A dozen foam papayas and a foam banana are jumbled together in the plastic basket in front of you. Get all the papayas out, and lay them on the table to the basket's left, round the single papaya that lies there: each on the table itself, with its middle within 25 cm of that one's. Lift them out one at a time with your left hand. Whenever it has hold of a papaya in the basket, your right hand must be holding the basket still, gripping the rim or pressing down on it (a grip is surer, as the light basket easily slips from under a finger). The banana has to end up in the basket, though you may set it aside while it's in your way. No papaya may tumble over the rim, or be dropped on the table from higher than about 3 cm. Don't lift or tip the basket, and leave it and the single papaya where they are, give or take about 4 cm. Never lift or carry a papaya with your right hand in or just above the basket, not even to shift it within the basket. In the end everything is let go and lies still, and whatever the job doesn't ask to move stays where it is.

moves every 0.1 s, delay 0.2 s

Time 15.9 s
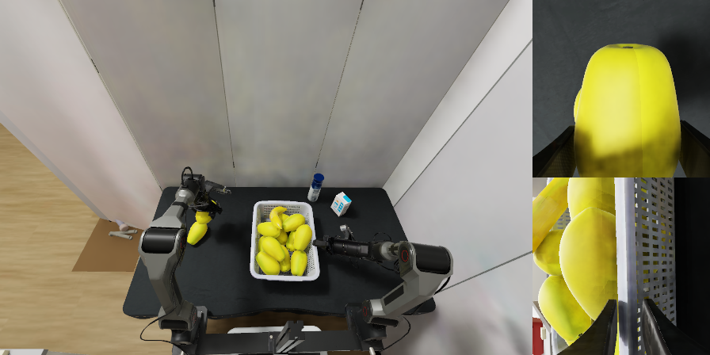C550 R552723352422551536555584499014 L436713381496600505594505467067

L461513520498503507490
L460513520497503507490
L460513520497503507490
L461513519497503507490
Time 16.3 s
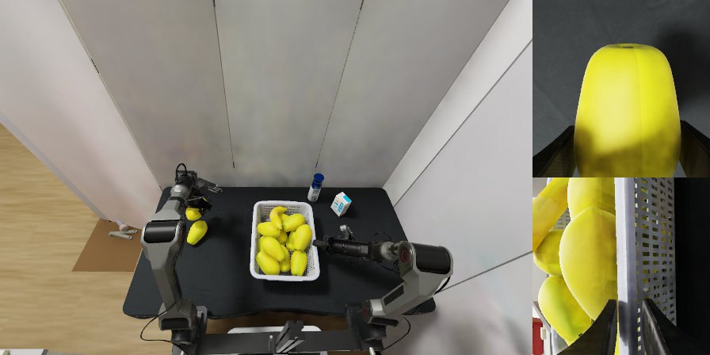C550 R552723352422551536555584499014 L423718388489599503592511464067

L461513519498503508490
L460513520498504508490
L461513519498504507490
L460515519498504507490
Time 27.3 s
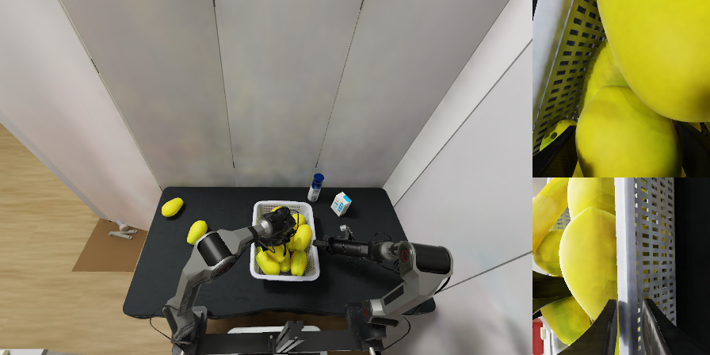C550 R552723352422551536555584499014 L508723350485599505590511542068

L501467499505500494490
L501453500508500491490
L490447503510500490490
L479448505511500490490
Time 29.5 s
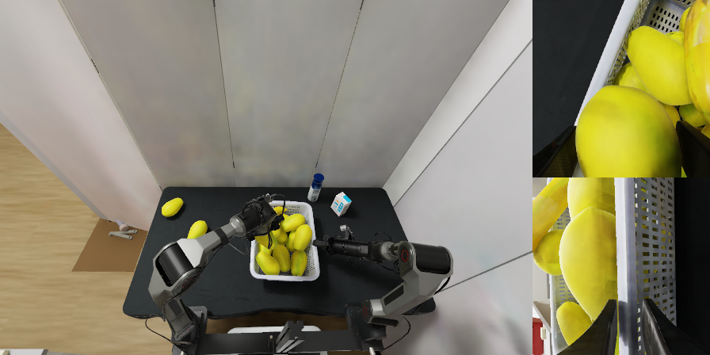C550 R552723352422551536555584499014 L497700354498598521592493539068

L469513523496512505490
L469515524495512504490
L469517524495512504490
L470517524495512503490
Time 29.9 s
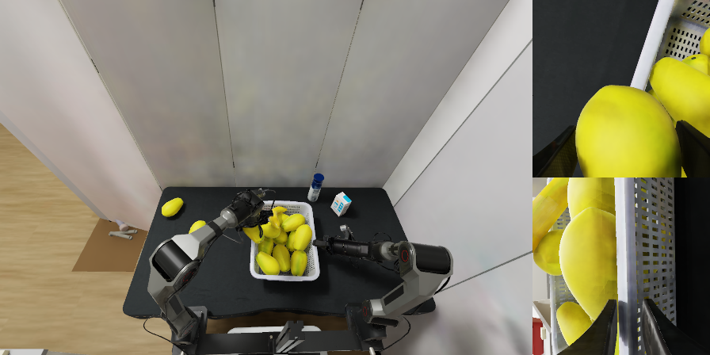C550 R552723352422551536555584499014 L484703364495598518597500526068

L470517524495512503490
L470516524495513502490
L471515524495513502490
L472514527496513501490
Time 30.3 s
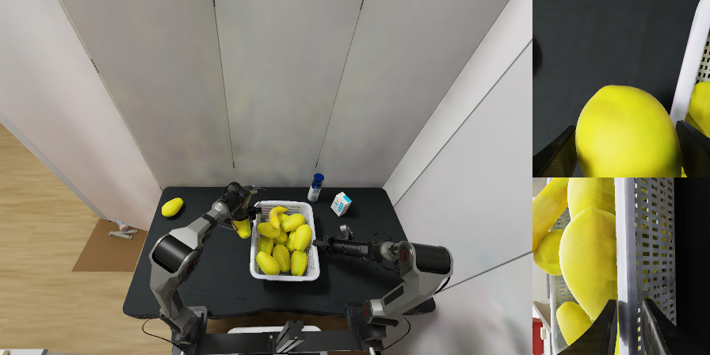C550 R552723352422551536555584499014 L472708371493599514599505512068

L471513528497513501490
L472513527498513500490
L472513527498514500490
L471513528498514500490
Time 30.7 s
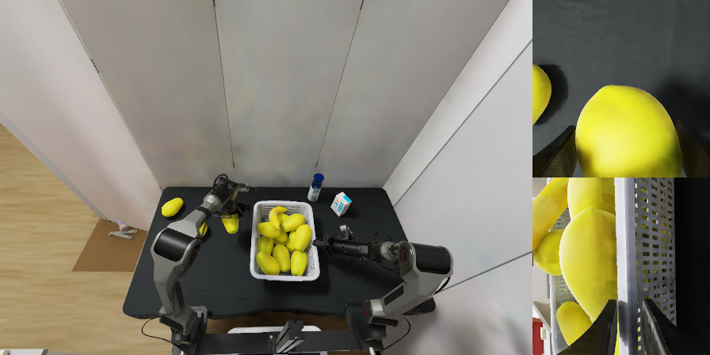C550 R552723352422551536555584499014 L461712379493599511600507497068

L471512528499514500490
L471512528499515499490
L470513529500515499490
L471513528500515499490
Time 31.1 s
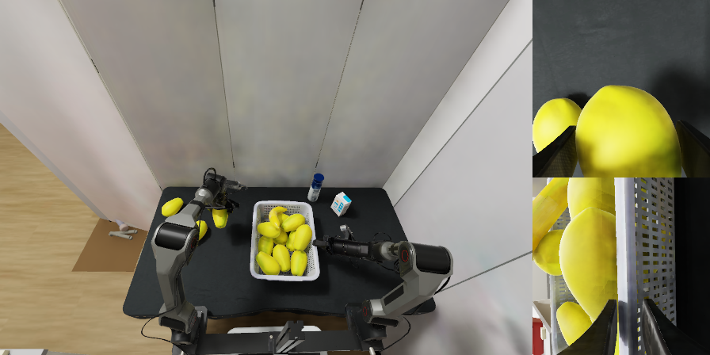C550 R552723352422551536555584499014 L450715387494599511598508480068

L471513528501516500490
L470513528502516500490
L471513528502516500490
L471512528502516500490
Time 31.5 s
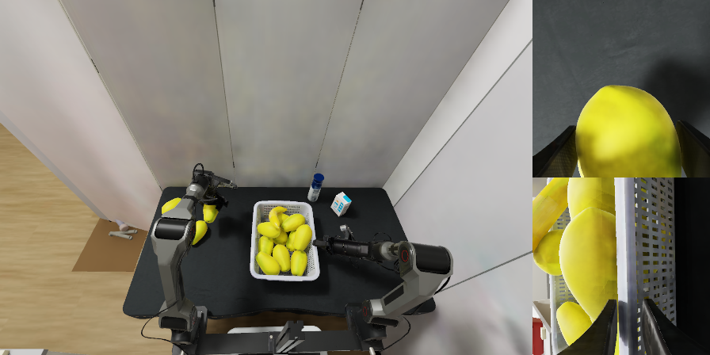C550 R552723352422551536555584499014 L439719395495599512592509463068

L471512528502516500490
L471515528503517501490
L471519528504517501490
L473520527504516501490
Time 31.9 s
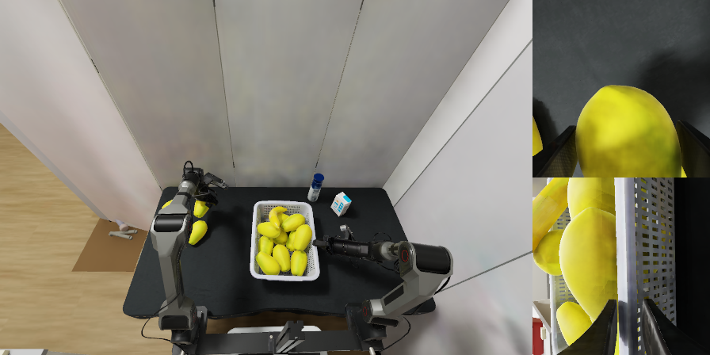C550 R552723352422551536555584499014 L430723402496599515585511448068

L483514519503510500490
L490516514502506500490
L494518511501504499490
L496520511502504499490
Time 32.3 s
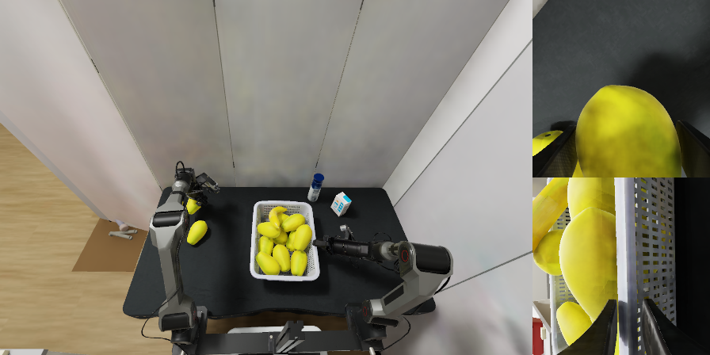C550 R552723352422551536555584499014 L422728408496598518576515437068

L496519510501503499490
L496516509
L496513507501501499490
L497510506
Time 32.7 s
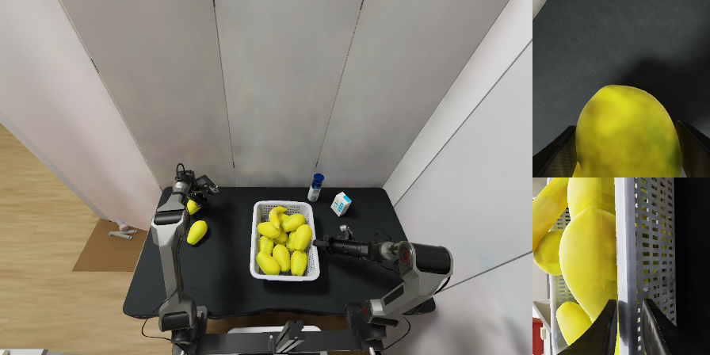C550 R552723352422551536555584499014 L420735410496598519572516433068

L498510506
L500510505
L500511504
L501509503
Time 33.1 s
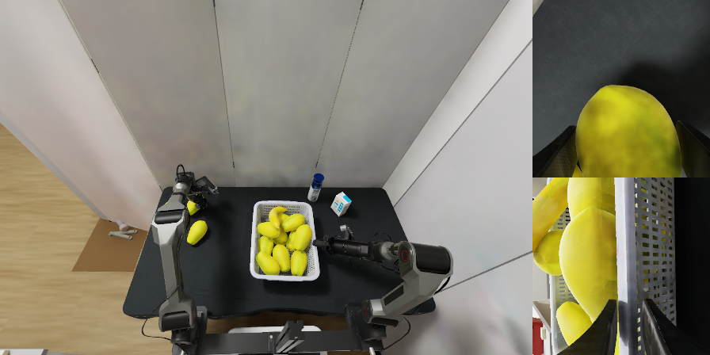C550 R552723352422551536555584499014 L420737411496598519572516432068

L501506503
L501504502
L501504502
L500504501
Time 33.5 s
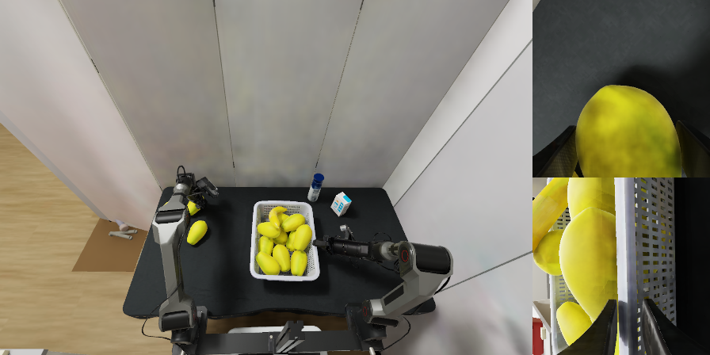C550 R552723352422551536555584499014 L420739412496598520572517432068

L500503501
hold
hold
hold
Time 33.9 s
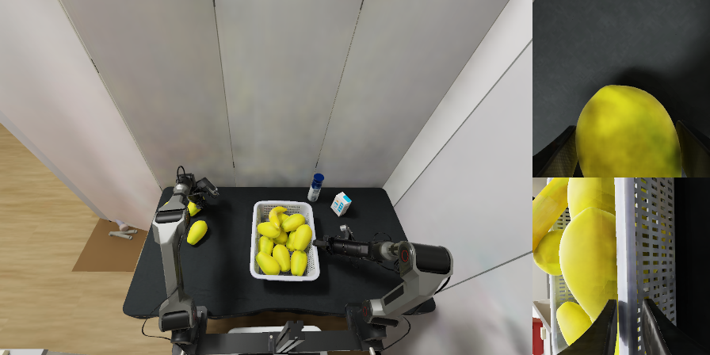C550 R552723352422551536555584499014 L420740412497598519573516433068

hold
hold
L500500501500500500515
L500500501500500500515
L500492498500500500511
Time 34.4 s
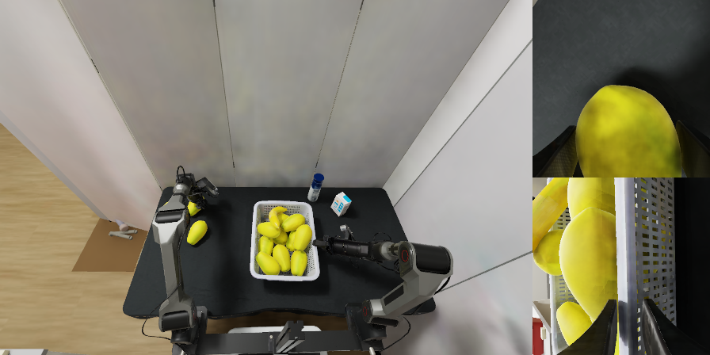C550 R552723352422551536555584499014 L420740412497598520573516433070

L501485495
L505470488499502500500
L509457482498503500500
L519450471496508500500
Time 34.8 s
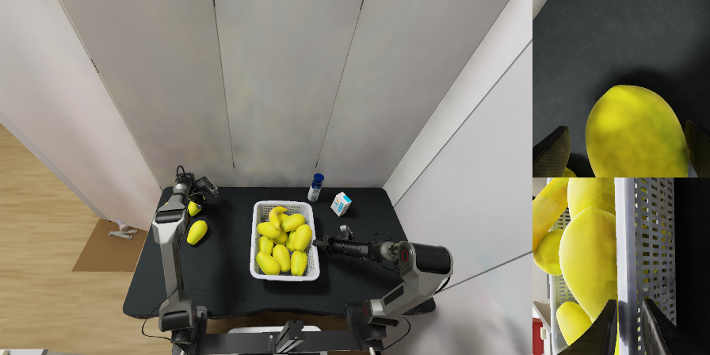C550 R552723352422551536555584499014 L420736413497598522572517433081

L529450464494512501500
L540455459494516502500
L546459456494519502500
L545463455494520503500
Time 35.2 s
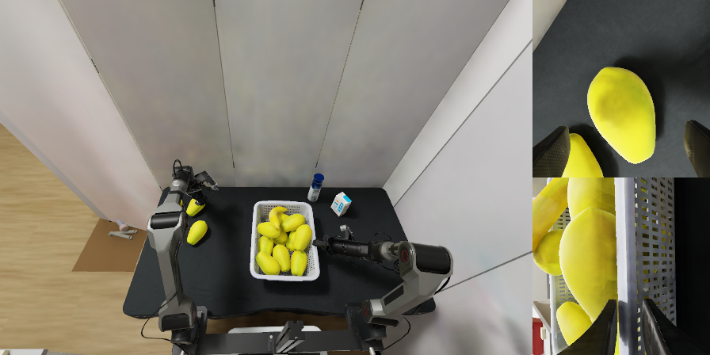C550 R552723352422551536555584499014 L429717404499598520563516424081

L543464456495520503500
L538470460496519503500
L533476462496517504500
L528481466496515504500
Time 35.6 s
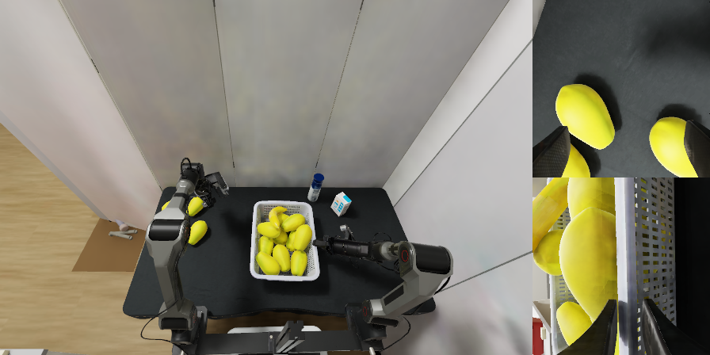C550 R552723352422551536555584499014 L444705393501598518545516412081

L528487465496515504500
L529491464496515504500
L528495465496515504500
L529499465496515504500
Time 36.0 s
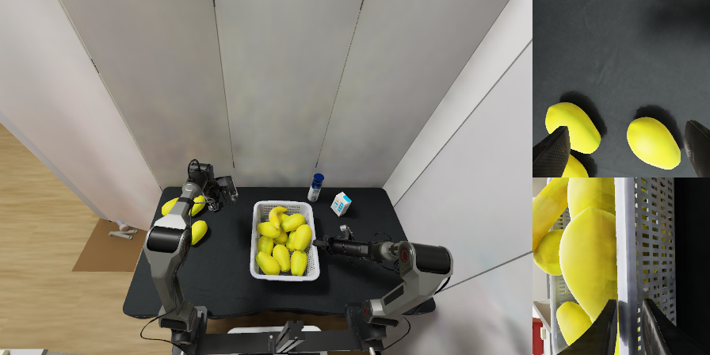C550 R552723352422551536555584499014 L453700385502599517532516406081

L529503465495515505500
L528505466495514505500
L528506466495515505500
L528507465496515505500
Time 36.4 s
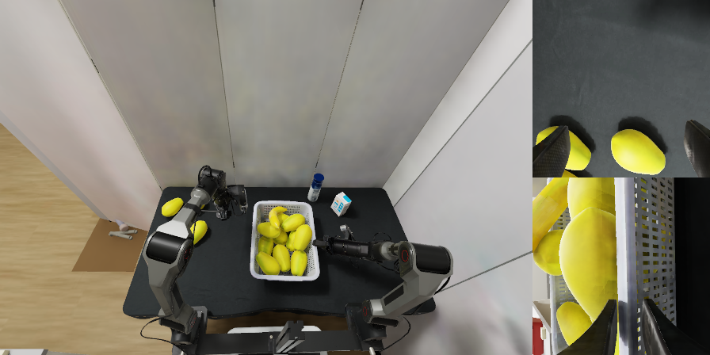C550 R552723352422551536555584499014 L466701375502599513514513402081

L527507466496515505500
L527506467497516505500
L527506467498516505500
L526506468498516505500
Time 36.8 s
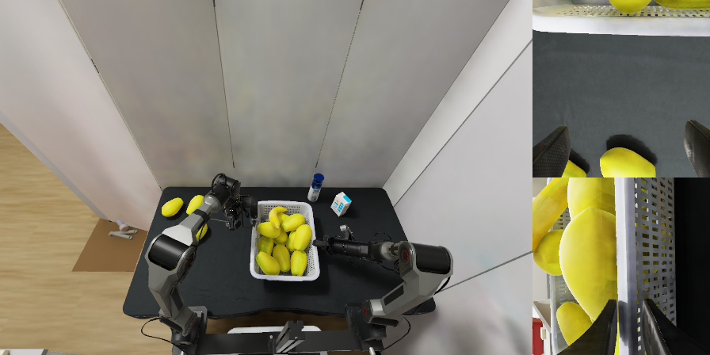C550 R552723352422551536555584499014 L475702367501599510499510401081

L527506469498516505500
L527506469499517505500
L526507469499516505500
L526508469499517505500
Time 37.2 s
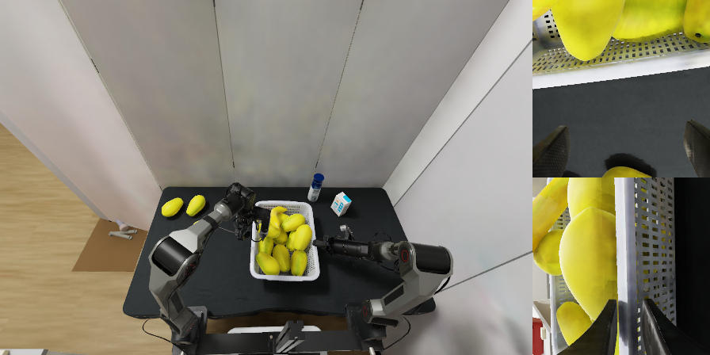C550 R552723352422551536555584499014 L488704357500600509478508403081

L527508469500517505500
L526509471500516505500
L524510473500515505500
L520510477500513504500
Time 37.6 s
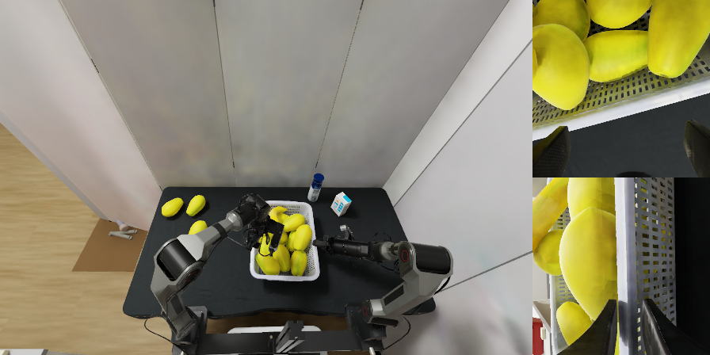C550 R552723352422551536555584499014 L498705347499600509461508408081

L517508482500511504500
L513507486501509503500
L511505489501507503500
L509504491501506503500
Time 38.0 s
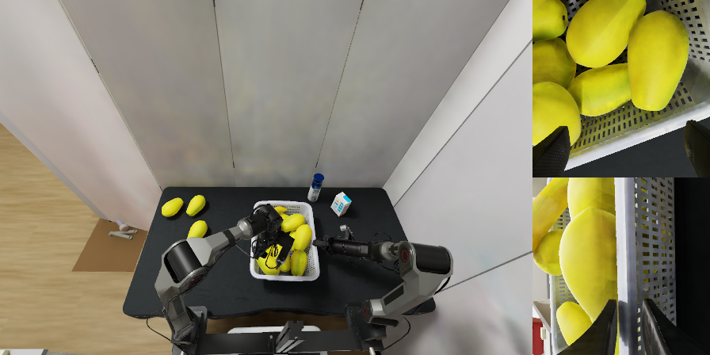C550 R552723352422551536555584499014 L505708342498600509450506413081

L505503494501505502500
L504503495501504502500
L504503495501504502500
L505503494501504502500
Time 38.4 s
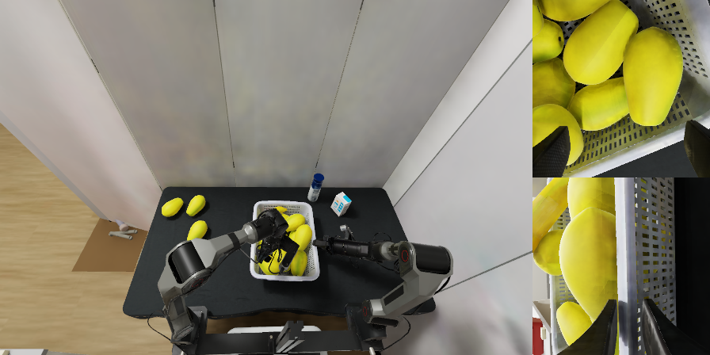C550 R552723352422551536555584499014 L507708339498600509447506416081

L505503495501504502500
L505502495501504502500
L502502497501503502500
L500502499
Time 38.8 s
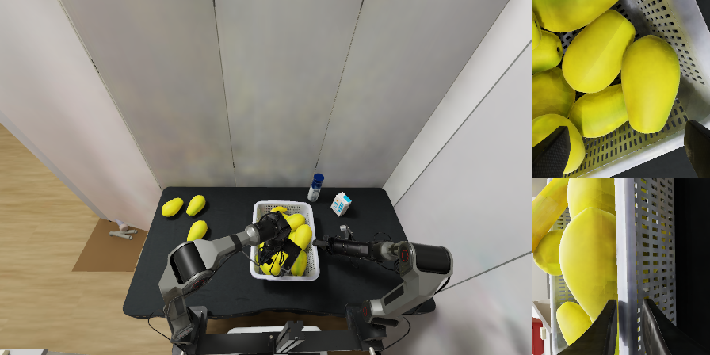C550 R552723352422551536555584499014 L509709338497600509444506417081

hold
hold
hold
hold
hold
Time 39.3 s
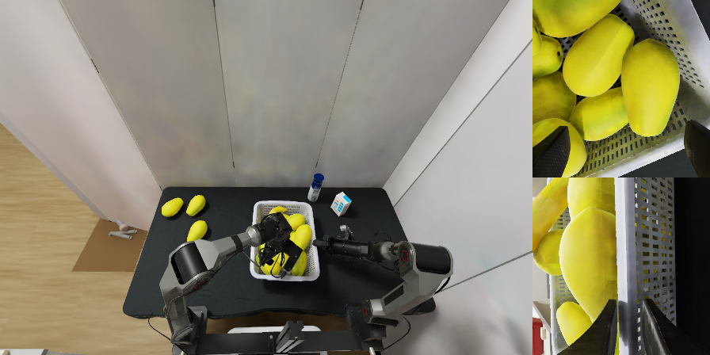C550 R552723352422551536555584499014 L509709338497599510443506418081

hold
hold
hold
hold
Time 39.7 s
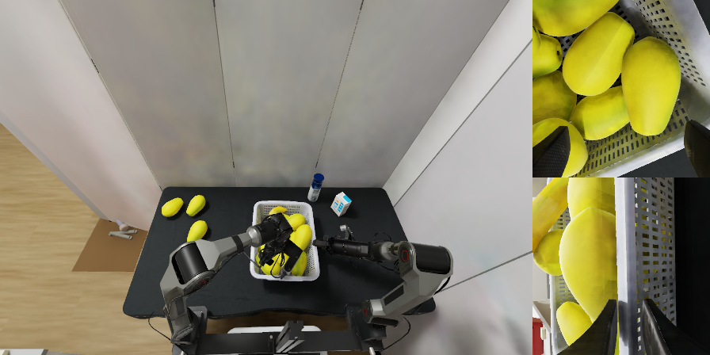C550 R552723352422551536555584499014 L509709338496599510442506418081

L497510498497500504496
L494521497494500508500
L491533496492500511500
L487539494490499512500
L486538495490499512500
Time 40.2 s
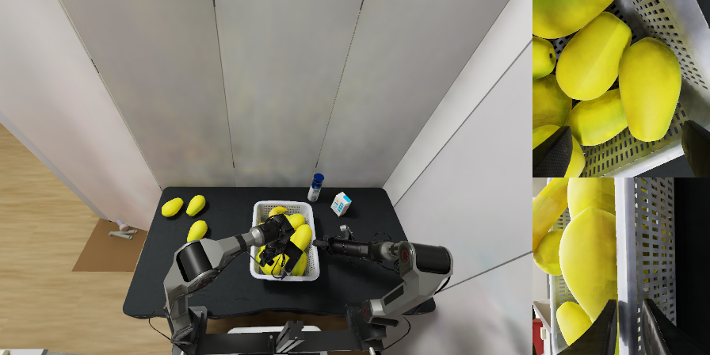C550 R552723352422551536555584499014 L509715337491599507441500419078

L486535495492499510500
L486532494493499509500
L489523495494498506500
L492516496496499503500
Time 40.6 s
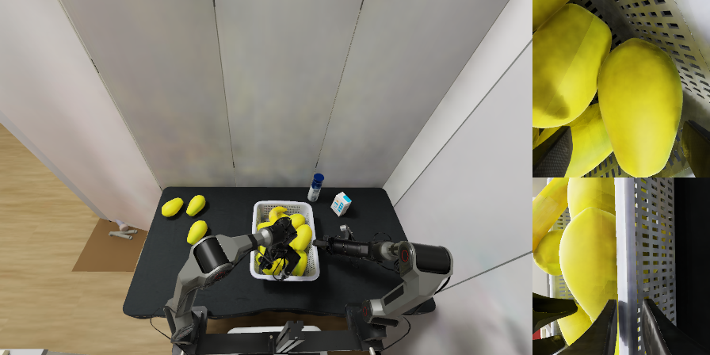C550 R552723352422551536555584499014 L505727337479598499442486420078

L495509498498499501500
L497505498
L498504498
L498504498
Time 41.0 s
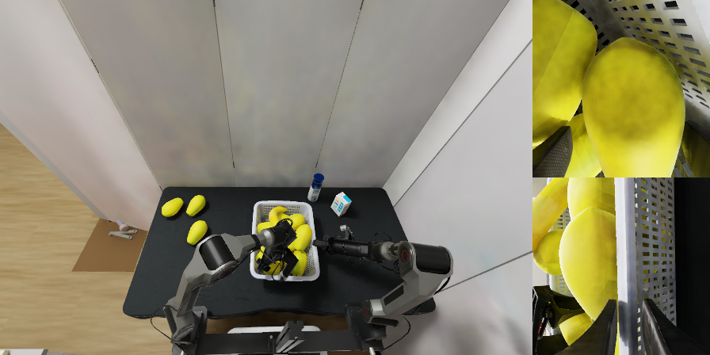C550 R552723352422551536555584499014 L504730336476597497442483420078

L498504498498498500467
L498503498499498500467
L499501499499499500481
L500500500500499500483
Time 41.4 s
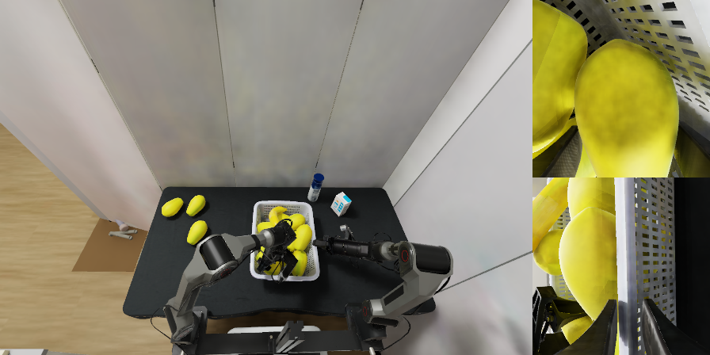C550 R552723352422551536555584499014 L504731335476597495443482420062

L500500500500500500483
L500500500500500500483
L499491498
L498483497501500499490
L498474496502500497490
L497466496503499496490
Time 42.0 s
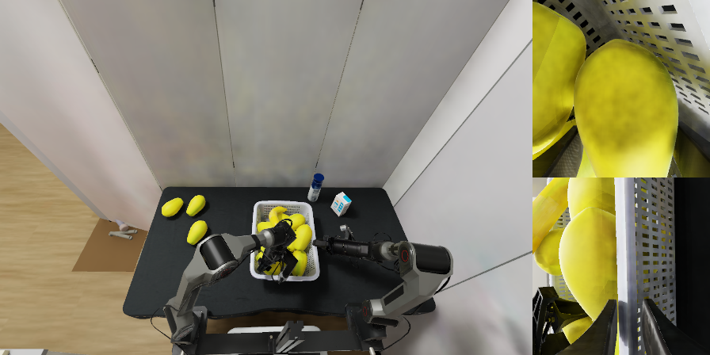C550 R552723352422551536555584499014 L504730335477597496443483420062

L494462497504500495490
L492460498505500494490
L481458504507500492490
L472455511509500491490
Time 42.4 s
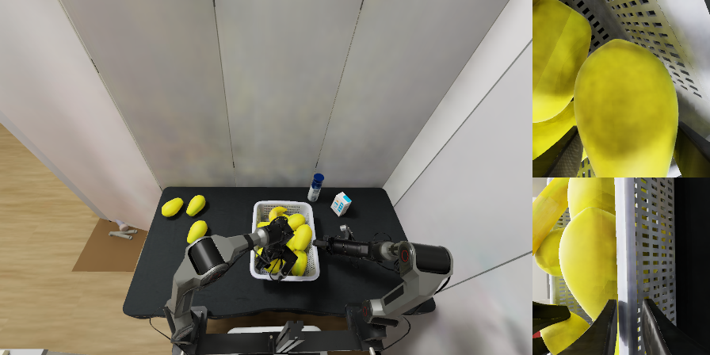C550 R552723352422551536555584499014 L503720335484599500442491419062

L470463513509500493490
L475471514509501494490
L485483510506501497490
L494491506504502498490
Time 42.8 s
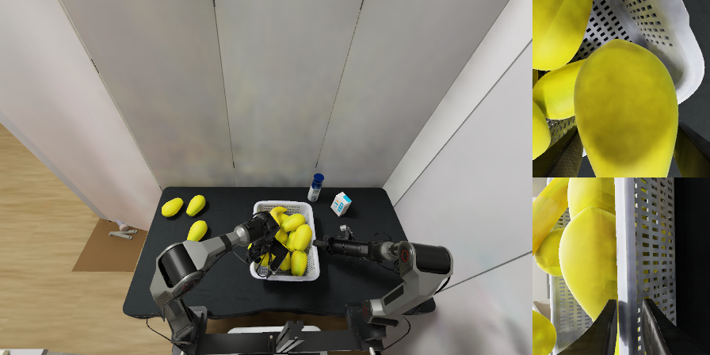C550 R552723352422551536555584499014 L494707338492599508444502417062

L498494503503502499490
L499495502
L499495502
L500495503
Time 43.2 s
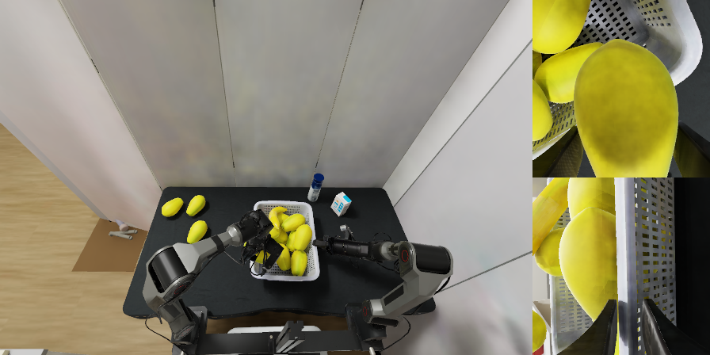C550 R552723352422551536555584499014 L493707338493599509443503418062

L500496502
L500498501
hold
hold
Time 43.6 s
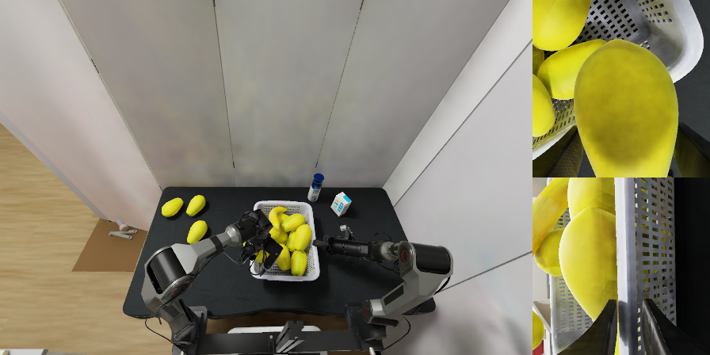C550 R552723352422551536555584499014 L492706339493599511443505418062

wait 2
L490500504498496499490
L480500508497492498490
L469500512495487497490
L464501514494484496490
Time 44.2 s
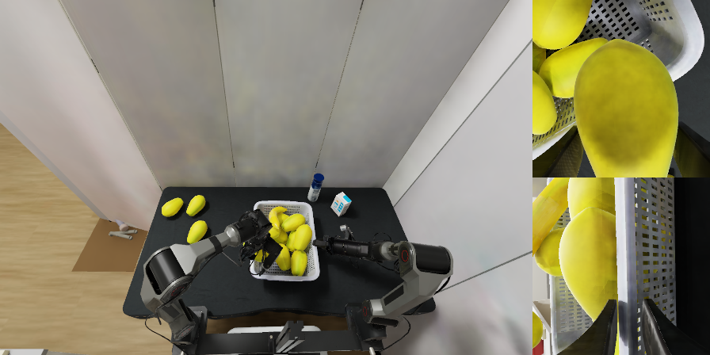C550 R552723352422551536555584499014 L490705340493599511444505417062

L462501514494483495490
L462501513494483495490
L462501513495482494490
L463501514495482494490
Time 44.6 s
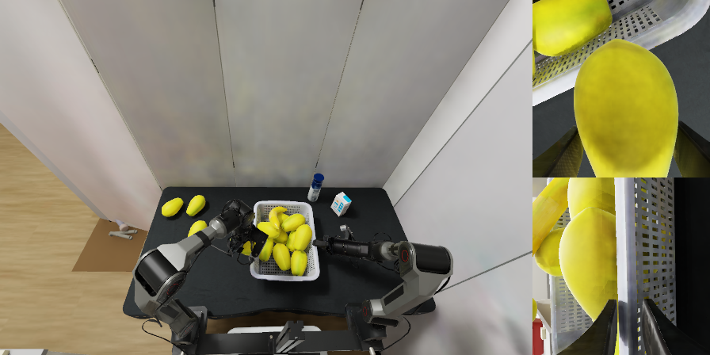C550 R552723352422551536555584499014 L475705346496600504463503407062

L463501514496481494490
L463501514497481493490
L463501513497481493490
L464501514498481492490
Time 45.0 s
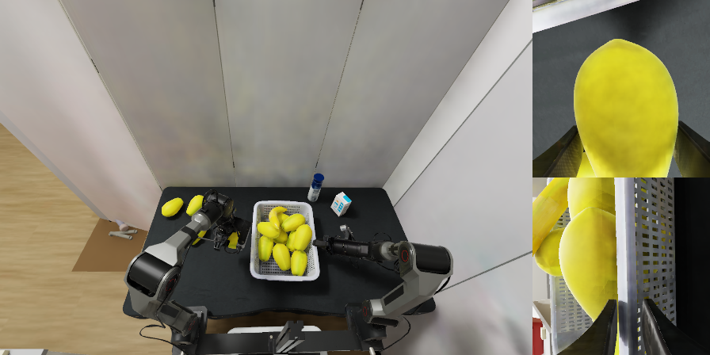C550 R552723352422551536555584499014 L462705351502600501484501401062

L464503514498480492490
L464504515498480492490
L465507515499480492490
L465510516499480493490
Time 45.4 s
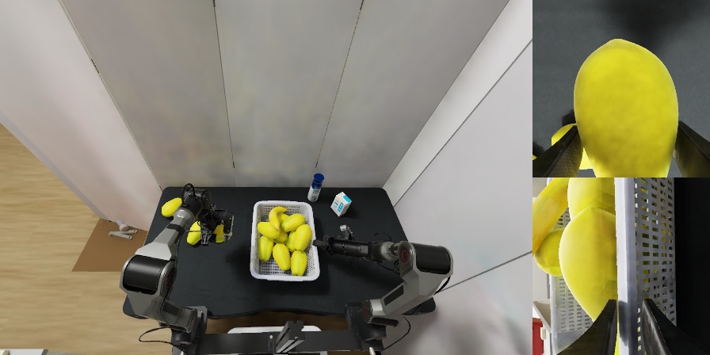C550 R552723352422551536555584499014 L448706355509600502506501400062

L466513517499479493490
L466515517499479493490
L466516518500479492490
L466517519501479493490
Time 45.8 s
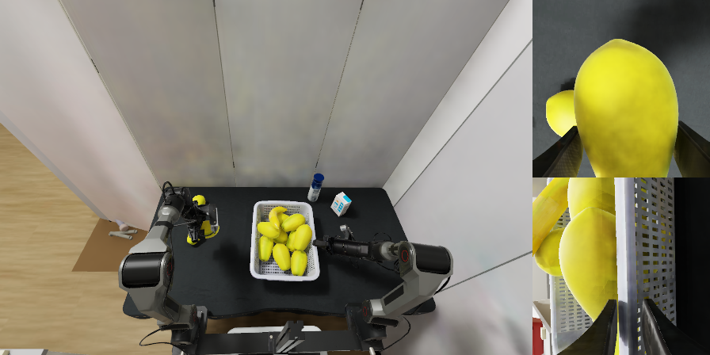C550 R552723352422551536555584499014 L437709359514599503526500403062

L466517519501480493490
L466517520502480493490
L465516520502481494490
L465516520503481494490
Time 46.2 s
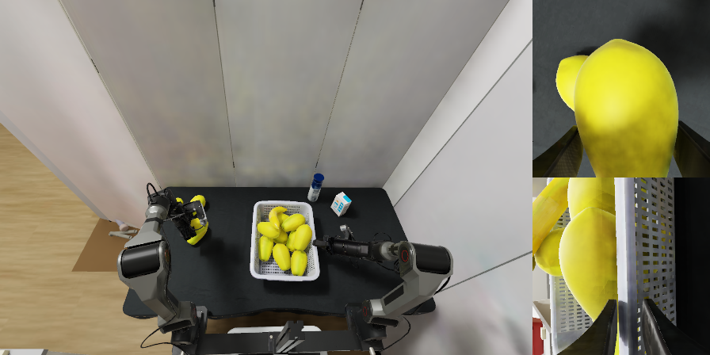C550 R552723352422551536555584499014 L424715364519598509549498413062

L464517520503481494490
L464518520504481494490
L465517520504482495490
L467521520504484496490
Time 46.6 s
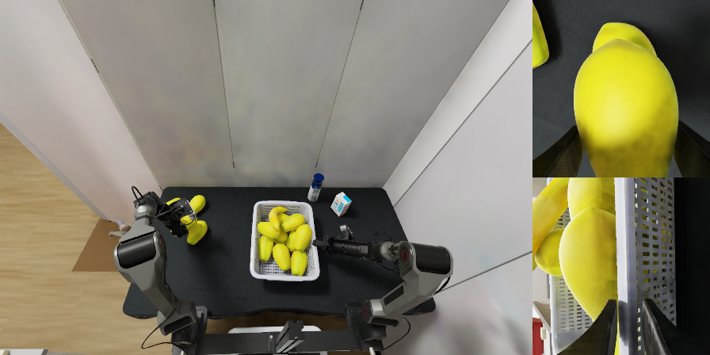C550 R552723352422551536555584499014 L414720368521597515563498423062

L470524519504486496490
L474525517504487496490
L481519513503490497490
L488518511502493498490
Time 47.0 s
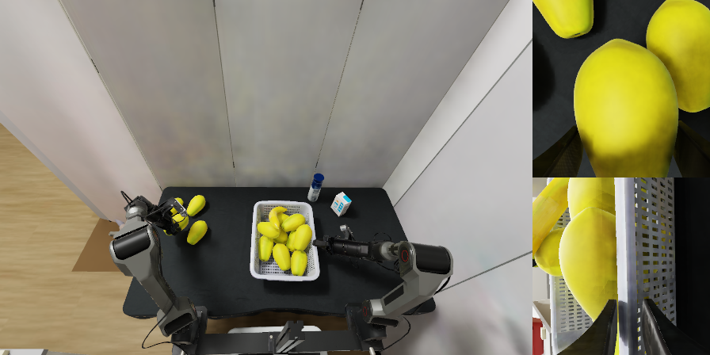C550 R552723352422551536555584499014 L403729373521595522575499434062

L493517510502495498490
L495517508501497498490
L496515507501497498490
L497512506501497498490
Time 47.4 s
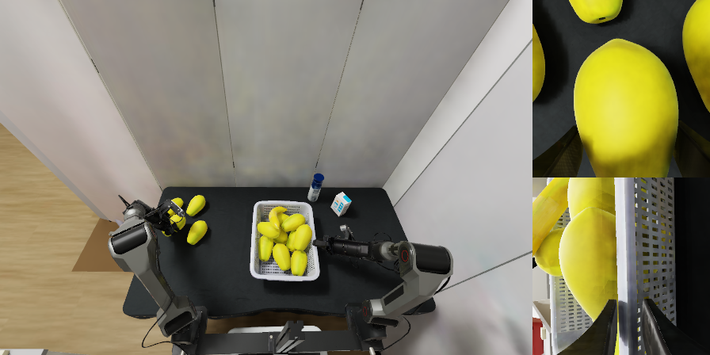C550 R552723352422551536555584499014 L401733375520595524578500437062

L498509505501497499490
L499508504
L499509503
L500512502
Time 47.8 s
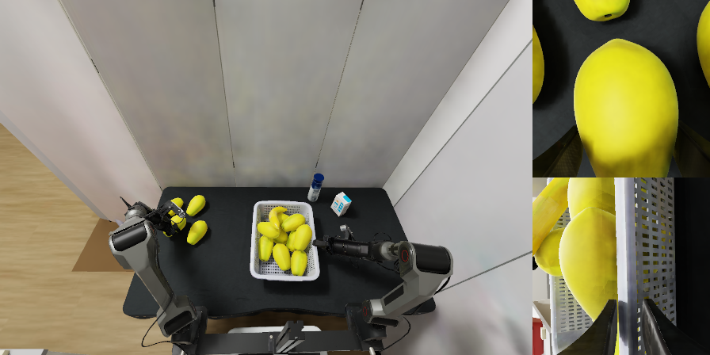C550 R552723352422551536555584499014 L400736377519595525578501438062

L501512502
L501509501
L502506500
L502504500
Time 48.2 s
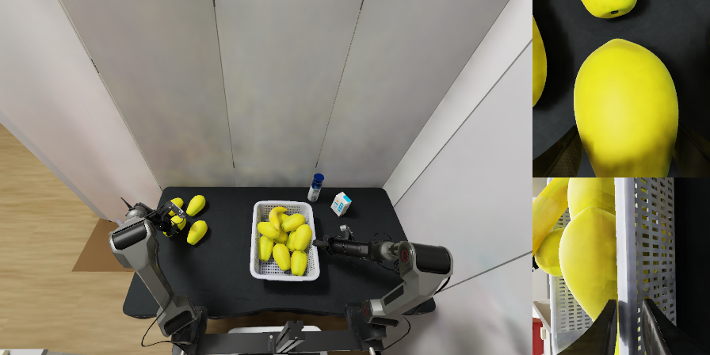C550 R552723352422551536555584499014 L399738377519595526579501438062

L502504500
L502504499
L501503499
hold
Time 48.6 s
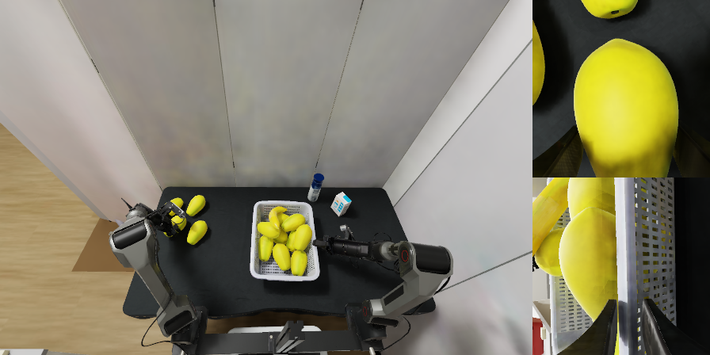C550 R552723352422551536555584499014 L400739377520595526579500439062

hold
hold
hold
L500500500500500500515
L500500500500500500515
